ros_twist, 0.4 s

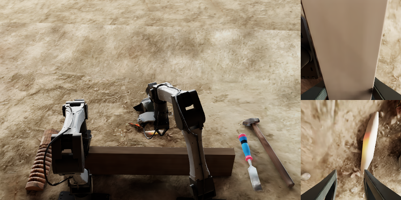R 367 -55 50, 5 -2 -100, 98 17 5, 43. L 147 249 115, -2 1 -100, 100 4 -2, 40. Camera -841 -82 1266, 76 5 -65, 6 -100 0

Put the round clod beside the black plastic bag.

right_twist: {linear: {x: -0.099, y: -0.063, z: -0.004}, angular: {x: -0.04, y: 0.13, z: 0.01}}
right_gripper: {position: 0.043}
left_twist: {linear: {x: 0.000, y: 0.000, z: 0.000}, angular: {x: 0.00, y: 0.00, z: 0.00}}
left_gripper: {position: 0.000}
